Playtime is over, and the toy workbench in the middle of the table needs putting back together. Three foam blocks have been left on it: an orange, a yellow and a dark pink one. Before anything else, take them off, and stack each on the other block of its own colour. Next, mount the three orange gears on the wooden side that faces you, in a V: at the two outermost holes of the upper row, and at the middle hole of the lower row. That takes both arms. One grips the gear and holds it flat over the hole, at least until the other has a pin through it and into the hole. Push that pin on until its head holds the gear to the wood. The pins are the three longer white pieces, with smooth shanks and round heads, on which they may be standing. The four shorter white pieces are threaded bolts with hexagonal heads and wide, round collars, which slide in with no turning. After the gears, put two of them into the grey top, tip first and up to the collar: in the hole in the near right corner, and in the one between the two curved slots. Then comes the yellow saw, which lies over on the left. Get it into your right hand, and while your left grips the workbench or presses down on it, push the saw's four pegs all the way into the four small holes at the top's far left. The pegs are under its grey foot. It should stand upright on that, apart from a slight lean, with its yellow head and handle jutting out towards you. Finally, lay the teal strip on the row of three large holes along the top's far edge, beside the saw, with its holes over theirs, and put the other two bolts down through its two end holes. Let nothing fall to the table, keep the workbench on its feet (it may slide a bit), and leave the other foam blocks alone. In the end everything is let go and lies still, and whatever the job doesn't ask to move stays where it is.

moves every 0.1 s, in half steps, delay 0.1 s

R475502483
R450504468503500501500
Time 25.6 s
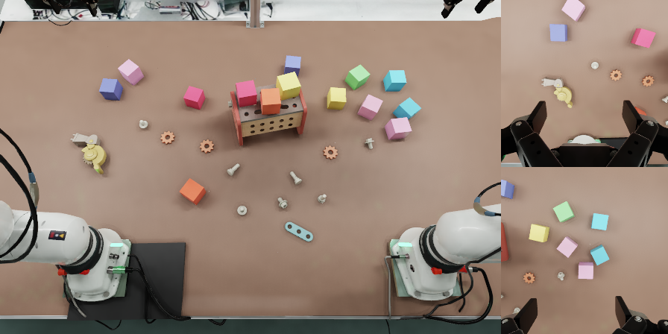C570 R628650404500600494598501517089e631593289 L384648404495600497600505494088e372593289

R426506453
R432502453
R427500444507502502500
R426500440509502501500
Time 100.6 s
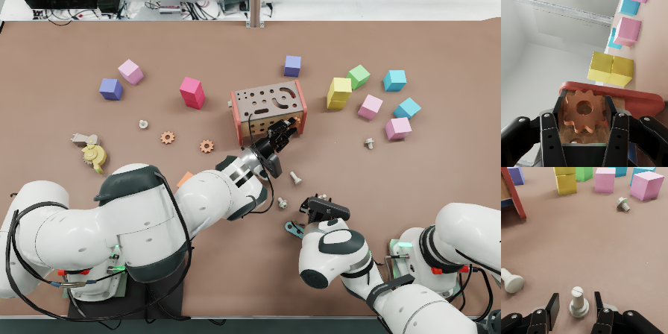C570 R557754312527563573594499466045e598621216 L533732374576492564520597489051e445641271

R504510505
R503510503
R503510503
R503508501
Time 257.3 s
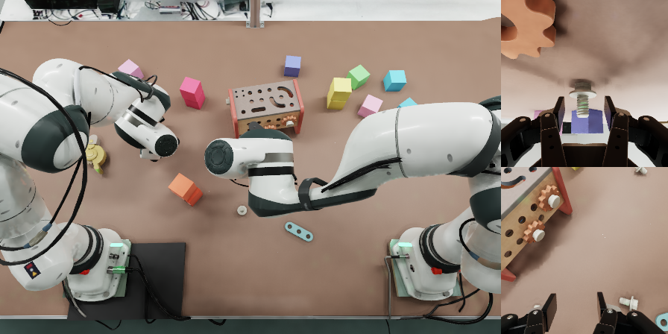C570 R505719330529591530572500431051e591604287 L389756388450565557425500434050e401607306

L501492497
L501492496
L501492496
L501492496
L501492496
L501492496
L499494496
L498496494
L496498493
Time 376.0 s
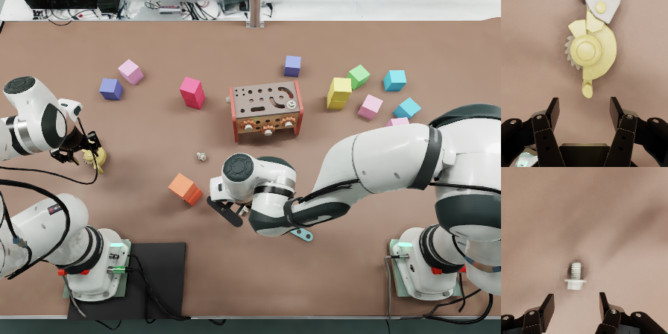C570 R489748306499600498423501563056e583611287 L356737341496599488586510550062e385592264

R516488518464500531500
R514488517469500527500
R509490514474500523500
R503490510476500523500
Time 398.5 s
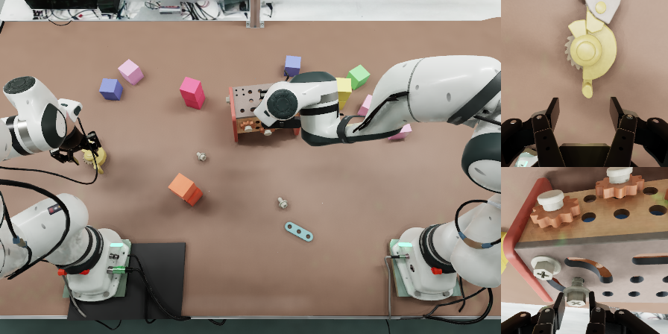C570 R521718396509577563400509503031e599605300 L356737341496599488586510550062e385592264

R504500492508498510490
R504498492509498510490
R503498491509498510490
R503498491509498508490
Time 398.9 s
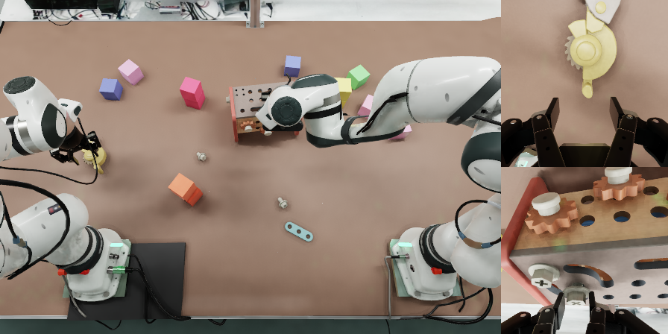C570 R521720396506575566400505504031e599605300 L356737341496599488586510550062e385592264

R501500491506496506490
R501502491504496505490
R501504491
R500502494
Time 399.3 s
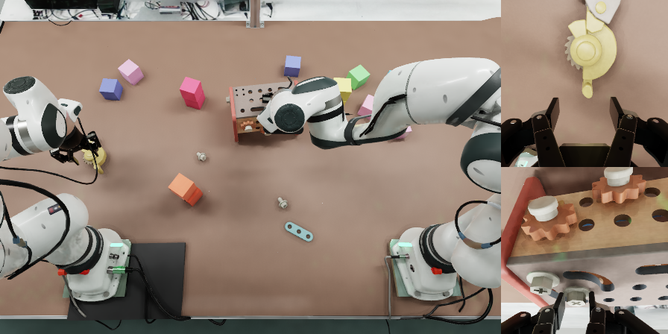C570 R521722396504573568400503503031e599605300 L356737341496599488586510550062e385592264

R500500494
R500500494
R500500494
R500500494
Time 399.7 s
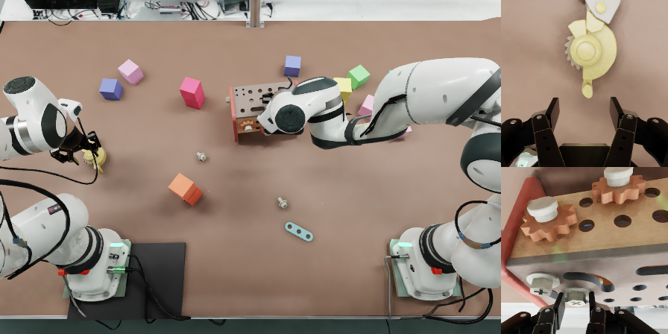C570 R521722396504573568400503503031e599605300 L356737341496599488586510550062e385592264

R500500494
R501500491
R501500491
R502500493
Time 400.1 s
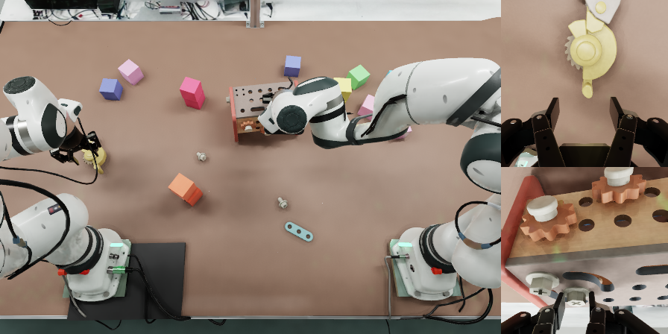C570 R521722396503573568400502502031e599605300 L356737341496599488586510550062e385592264

R502500493
R500500494
R501500496
R501500496500502500515
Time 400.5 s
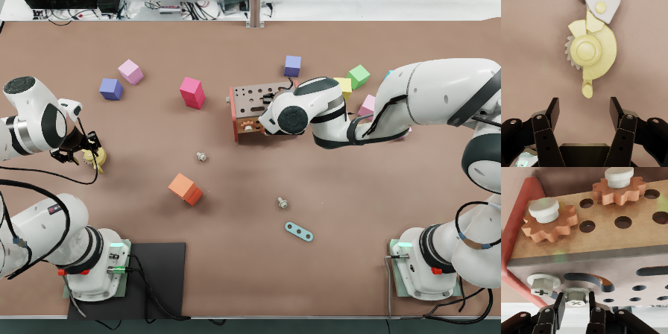C570 R522722395502573568400502502031e599604300 L356737341496599488586510550062e385592264

R501500496500502500515
R501500496500502500515
R499498498500500500508
R496496501
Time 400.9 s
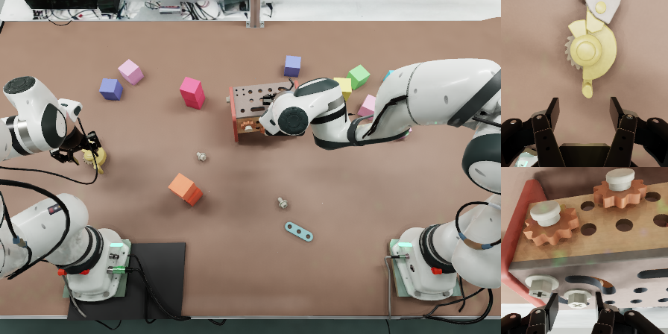C570 R522722395503573568400502502047e599604300 L356737341496599488586510550062e385592264

R496496501
R496496501
R496496501
R498496501
R498496501
R499496503
R499496503
R499498503
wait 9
R498464492497502503500
R498432480494502506500
R493418477485506518500
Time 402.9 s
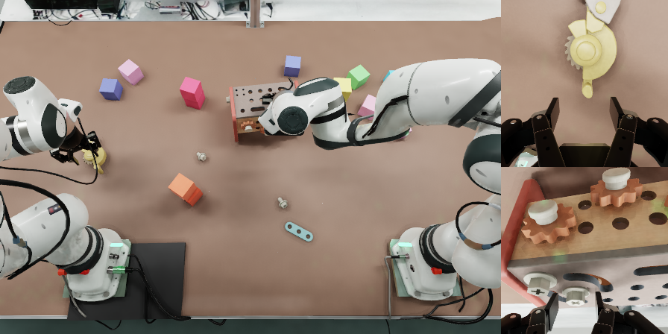C570 R521719394502574567400500503046e601603298 L356737341496599488586510550062e385592264

R495416478477510526500
R499438484469512533500
R501462489466514536500
R500480494464514537500
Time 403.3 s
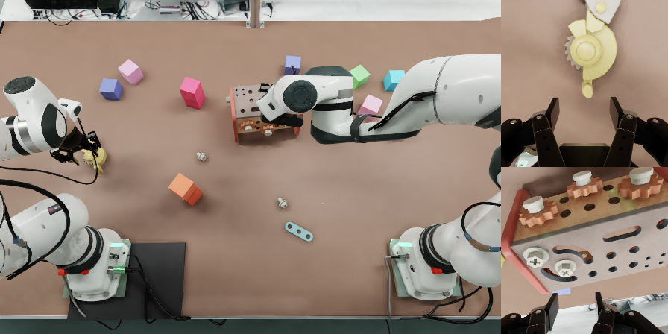C570 R518707392494582557402485511046e606599295 L356737341496599488586510550062e385592264

R494488496464516537500
R490490495463516535518
R488488495463516535518
R488484495462516533516
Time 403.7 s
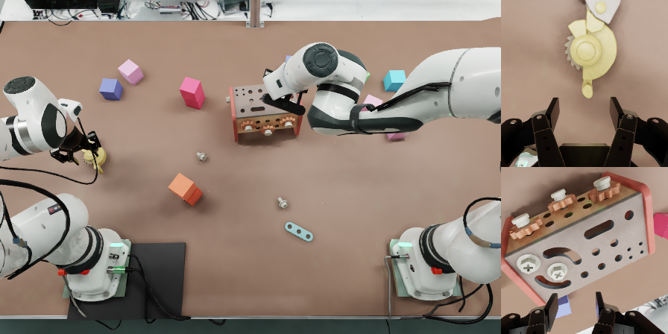C570 R517705392483589543407471523054e610598295 L356737341496599488586510550062e385592264

R485480501462518533500
R484476503462518531500
R484478503459518530500
R482478504459518528500
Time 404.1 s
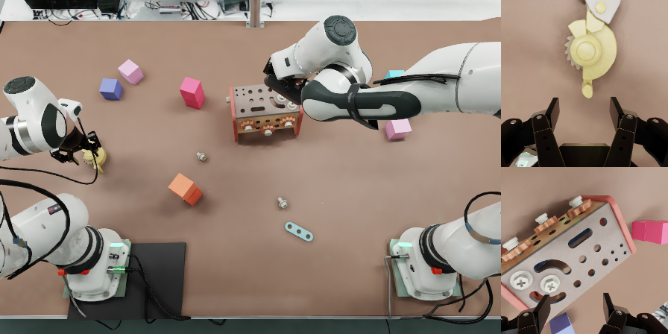C570 R514701391469592525418461541064e612598297 L356737341496599488586510550062e385592264

R480480504457518529500
R479482507454518527500
R476484510454518527500
R473486513452518526500
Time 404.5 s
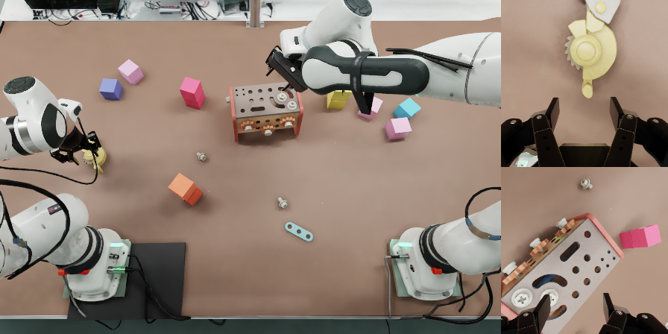C570 R514697390459591511427460555064e613598298 L356737341496599488586510550062e385592264

R469490514452518526500
R468490517449516525500
R466490517449516525500
R466488519447516526500
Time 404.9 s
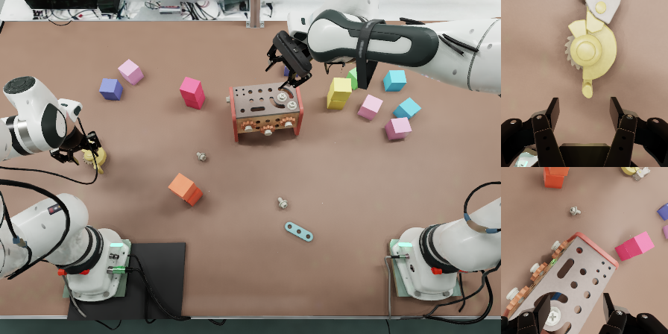C570 R511693390448585492438469572064e614601304 L356737341496599488586510550062e385592264

R466486519445518524500
R468484519444520522500
R468484517444520520500
R468482517441518519500
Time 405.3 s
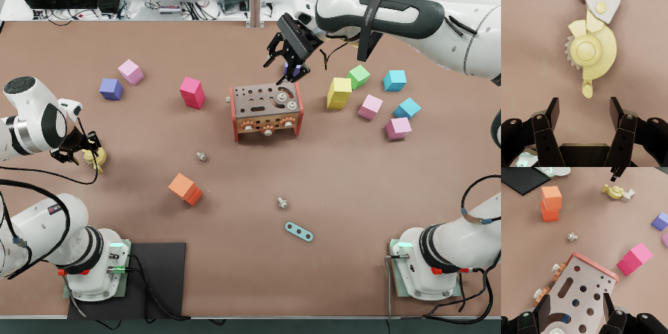C570 R509690390439576478445480581064e615604310 L356737341496599488586510550062e385592264

R468482517440516517500
R473488519456512514500
R477498520471510509500
R482502516483508506500
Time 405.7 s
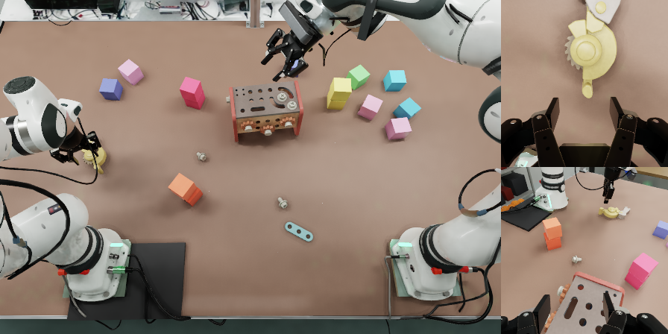C570 R506687391432565465451496587064e615609317 L356737341496599488586510550062e385592264

R486502509489506504500
R487500506490504501500
R492502507490504501500
R494504508492504502500
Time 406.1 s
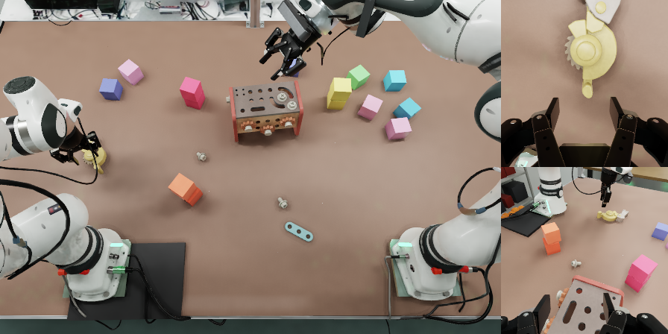C570 R505686391431563464453499588064e615610319 L356737341496599488586510550062e385592264

R496506508494502502500
R497506505
R499504503
hold
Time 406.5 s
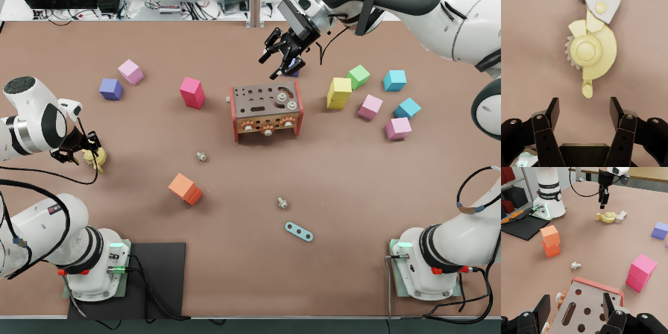C570 R505687392430562463454500589064e615611321 L356737341496599488586510550062e385592264

hold
R501496497
hold
hold
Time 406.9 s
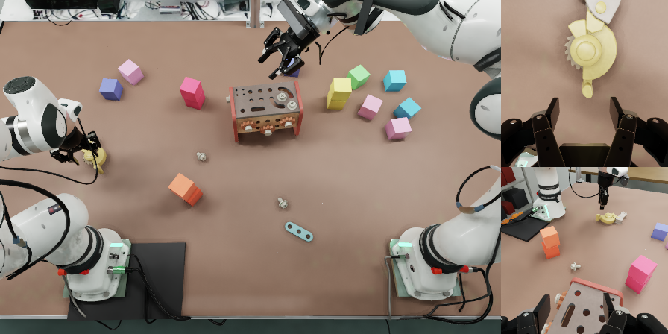C570 R504687393430561463453500589064e615612321 L356737341496599488586510550062e385592265

R503500497
R503502497
R503502497
R503502497
R503502497
R503502497
R503502497
R503502497
R503502497
R503502497
R503502497 L504522492
R504500499 L508542485
L509562482501502502500
L505570484
L505560488
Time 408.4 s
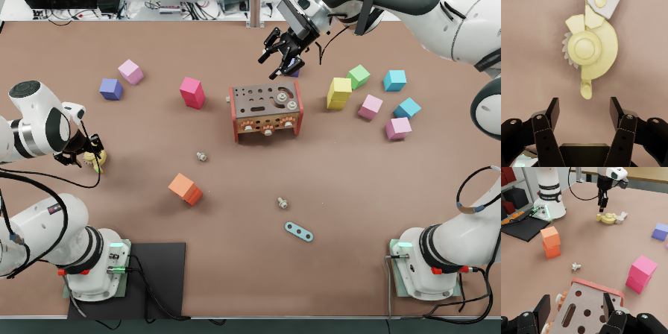C570 R504687392430561463453500588064e615612321 L357743340495599487586511550062e382592269

L502552493
R503504501 L499544498
R503504501 L497538499
R501502504 L497534499
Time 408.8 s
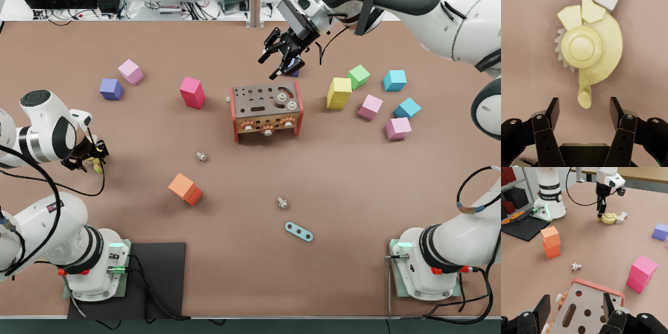C570 R504687392430562463453501588064e615612321 L357749339495599486586511549062e378591276

R501502504 L500526500
L500524500
L501522502
L499522503
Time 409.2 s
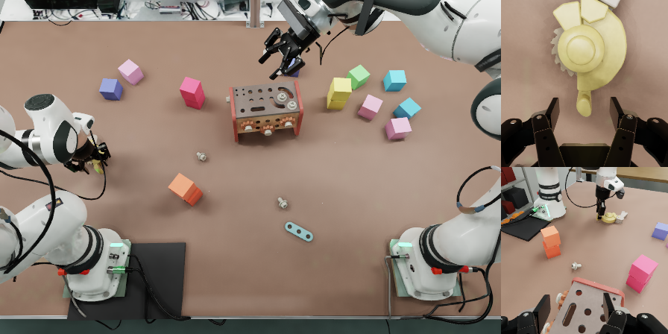C570 R505687392431562463453501589064e615612321 L357752338495599486586511549062e374592282

L501520502
L501516502
L501510504
L501506504
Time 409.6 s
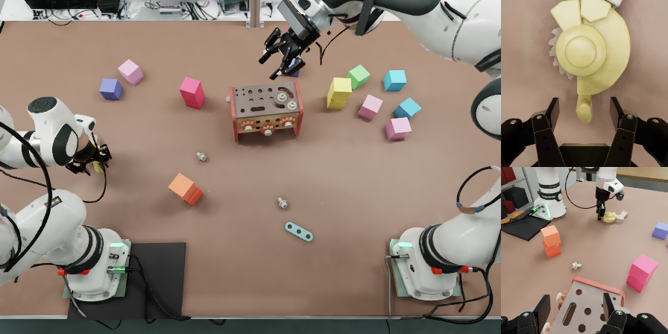C570 R505687392431562463453501588064e615612321 L357755338495599486586511550062e372592285

L501502504
L501502504
hold
hold
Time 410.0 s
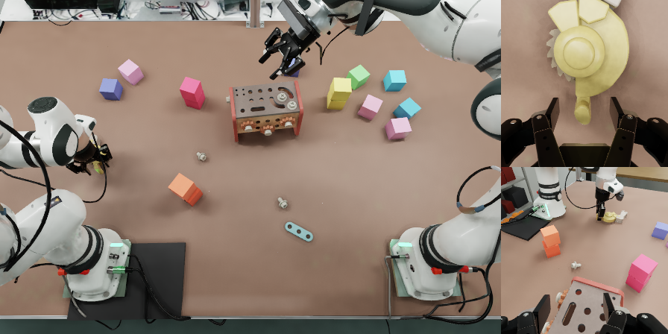C570 R505687392431562463453501589064e615612321 L357755339495599487586511550062e371592285

hold
L499502496
L498502494
L498500494
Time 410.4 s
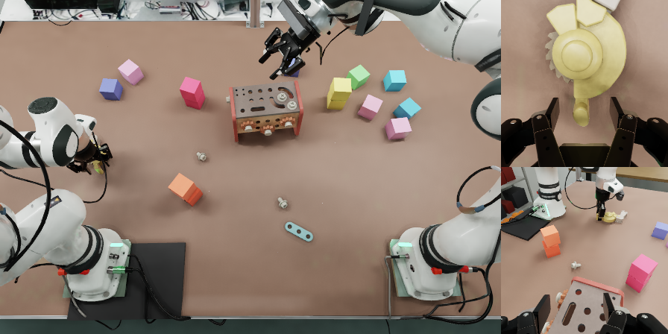C570 R505687392431562463454500589064e615612321 L357755339495599488586510550062e371592286

hold
hold
hold
L498498501500500500460
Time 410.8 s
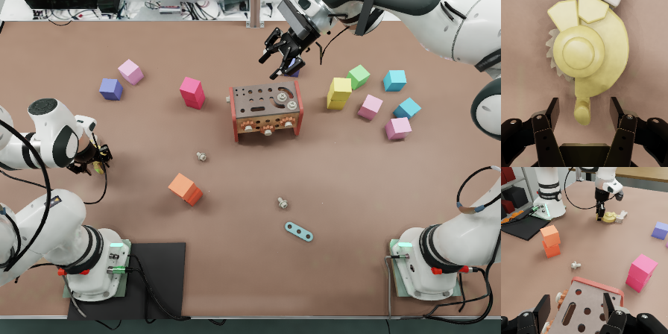C570 R505687392431562463454500589064e615612321 L357756338495599488586510550062e371592286

L498498501500500500460
L498498501500500500460
L498498501500500500460
L498498501500500500469
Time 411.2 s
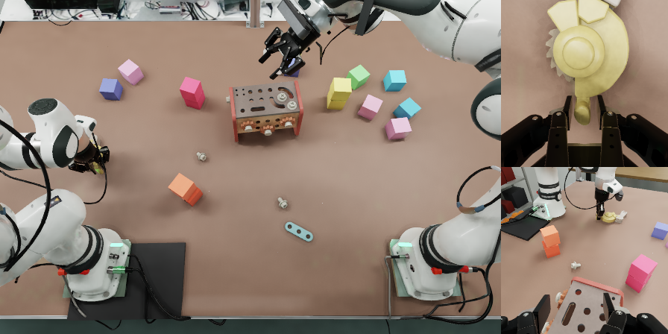C570 R505687392431562463454500589064e615612321 L357756338495599488586510550021e371592286

L498498501500500500480
L498498501500500500482
L498498501500500500482
L498498501500500500482
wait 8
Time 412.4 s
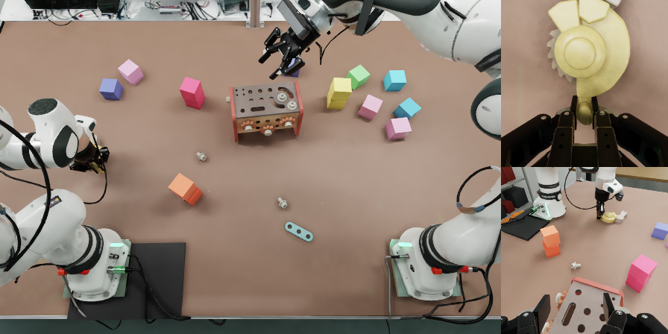C570 R505687392431562463453500588064e615611321 L357756338495599488586510550018e371592285

R499498484497514505500 L499468503
R498498467494526508500 L501438502
R500496460492528509500 L498432501
R510494446489532512500 L502412506502500506490
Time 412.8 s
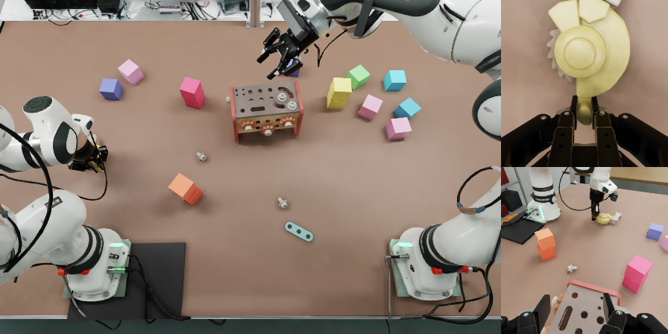C570 R503688392427560467459500591064e615610319 L357753339498599487586508551018e374592282

R519490441488534514500 L506404511504498505490
R524490444490532514500 L509410510
R528494445492530513500 L530428526504490499490
R525494448492530513500 L548450539502482493490
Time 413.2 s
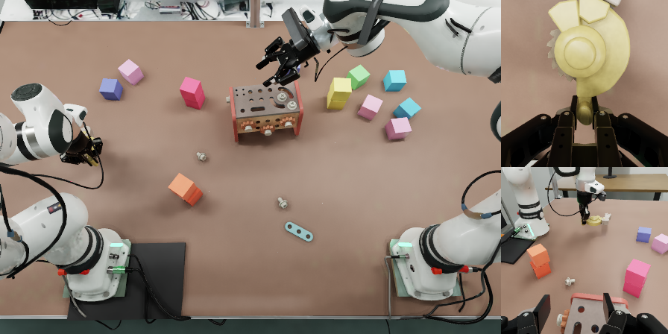C570 R501687386420554474473505596064e617605312 L358741341497599489585508552018e384592268

R523494448490532516500 L567468552503476489490
R523496461494524513500 L558484542499478490490
R525496460494524513500 L567488539498480486490
R522494463492524515500 L577490538496480482490
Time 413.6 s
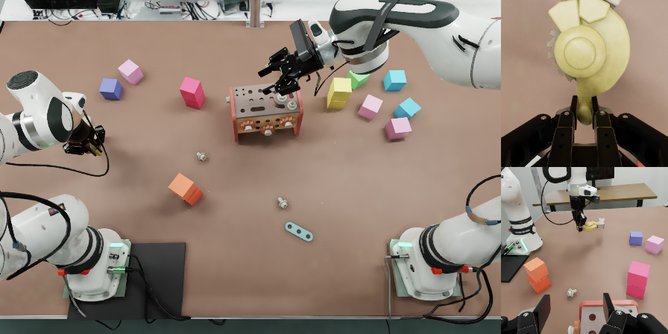C570 R501686380414547482484509598064e618600304 L365734347502600493581503559018e386592263

R521492460489528518500 L591490542498478480490
R521494468494522513500 L576494534495482485490
R522494465492522513500 L582494532494484483490
R521490466492524515500 L588492530494484481490
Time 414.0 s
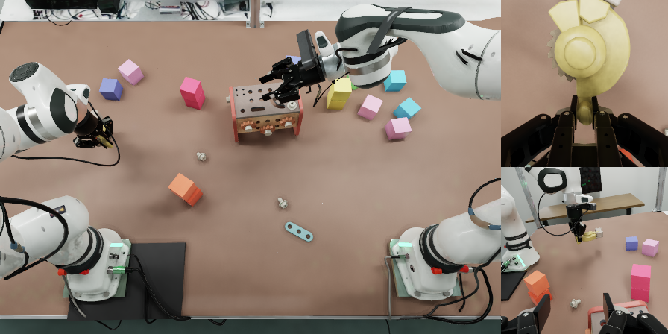C570 R501686375409540488494515599064e619598299 L375731353510599495576495565018e385592263

R520488464490526520500 L597488534495484478490
R522492470494522515500 L580492527494486483490
R525492479497514509500 L581490524494486483490
R522490491502510506500 L587488522494486481490
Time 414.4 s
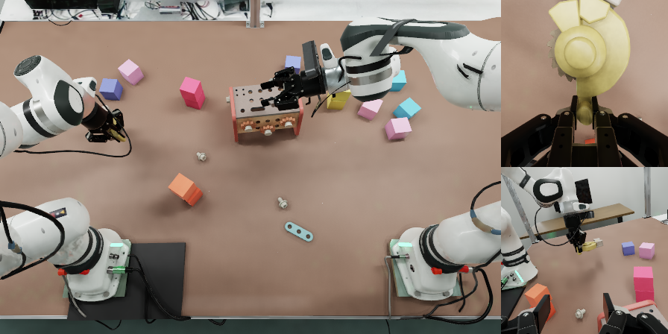C570 R501687370406533495502521598064e619596295 L387727358520598498571487569018e384592263

R520486498502508506500 L598484523493486479490
R517486501504506505500 L581490518493490483490
R516486499504506505500 L583488515492490482490
R514488498504504505500 L587486516491490480490
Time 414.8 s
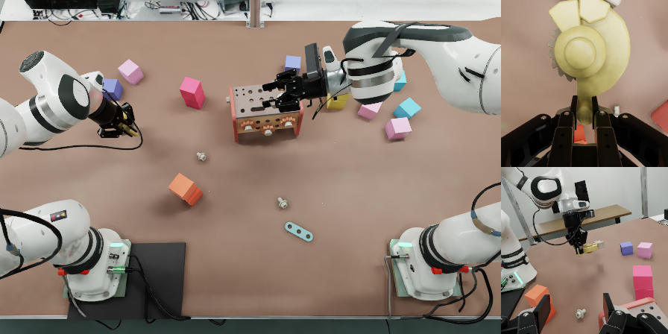C570 R502686370405532496503521598064e619595293 L397724360528596499567481571018e384592263

R511490496 L596482517491490478490
R505494496 L578488515492492482490
L582484511492492482490
L585482510491490480490
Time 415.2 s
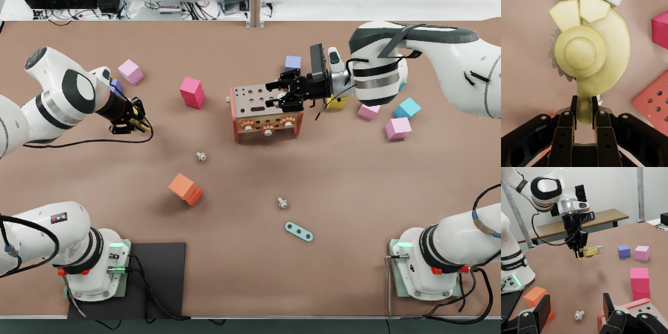C570 R504685369405530498505519598064e619595291 L408720362538593500563474573018e383592263

L595476509491490478490
R497502503 L578484508490492482490
R497502503 L580480506490494482490
R497502503 L583478504489494480490
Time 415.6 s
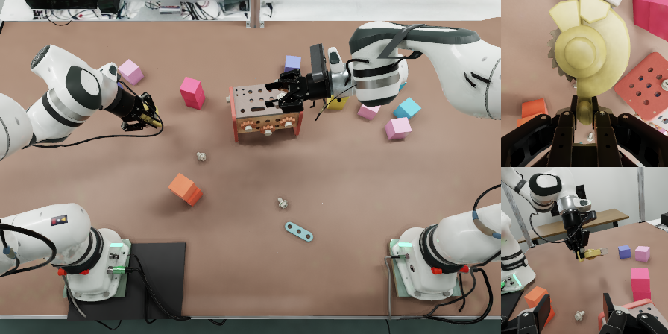C570 R504684369405530498504519598064e619594290 L421715364548588502558467574018e383592263

R497502503 L594472505489494478490
R497502503 L577480504490496482490
R497502503 L577478502488496483490
R497502503 L580474501487496481490
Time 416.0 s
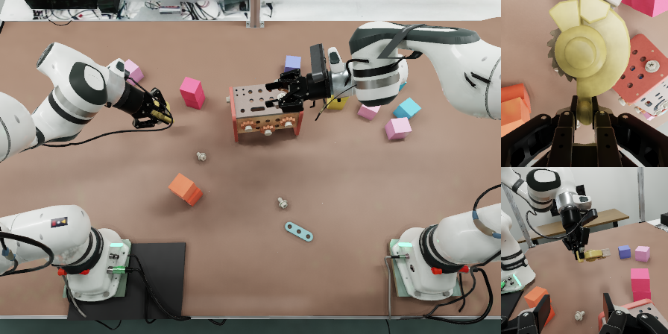C570 R504684369405530498504519598064e619594290 L432709364556583502554462575018e382592262

R497502503 L590470500489494478490
R497502503 L576478501488496483490
R497502503 L577476496488496483490
R497502503 L578470496487496481490
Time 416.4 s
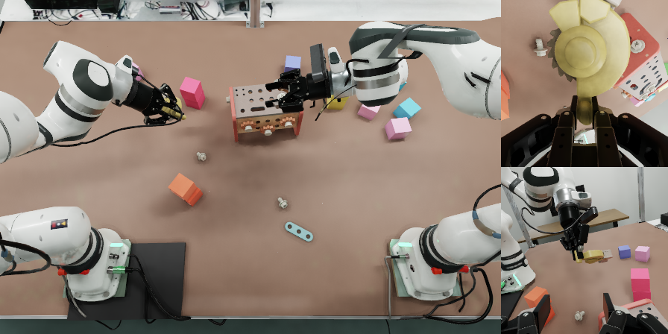C570 R504684369405530498504519598064e619594290 L442704364563577502550457575018e382592261

R497502503 L587464495486496477490
R497502503 L570474496488498483490
R499500503 L570470494488498483490
L573466493487498481490
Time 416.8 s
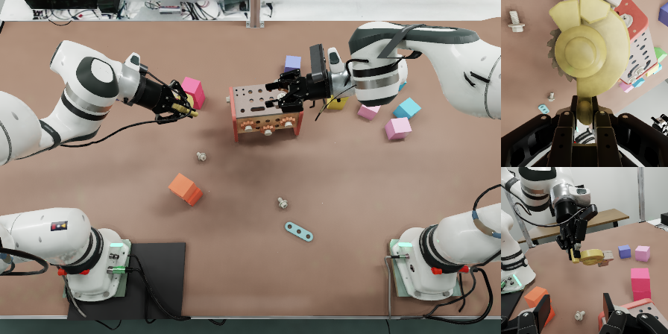C570 R504685369405530498504520598064e619595291 L452698363570571501546454576018e382592261

L583458490488500477490
L566470491488500483490
L568468489488500483490
L570462488489500480490
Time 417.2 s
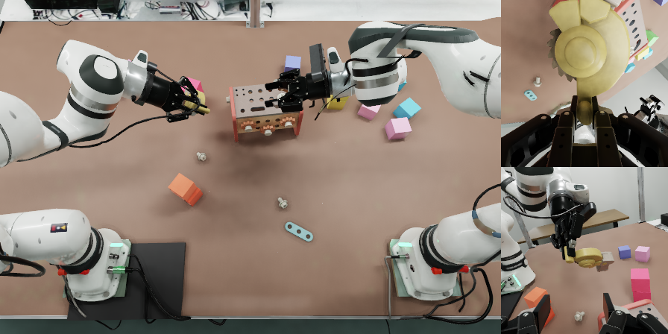C570 R504685369405530498504520598064e619595291 L462691361577564500541450576018e382592260

L577454485488502477490
L561466488490502482490e491496524
L561462487490504482490
L563458486489502480490
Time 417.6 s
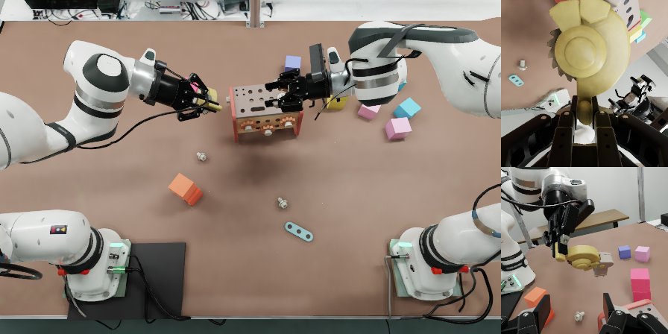C570 R504685370405530498504520598064e619595291 L472683359583555498536447577018e381592260

L568448484488502477490
L553462489490502482490
L553458487490504482490
L554454485489504480490
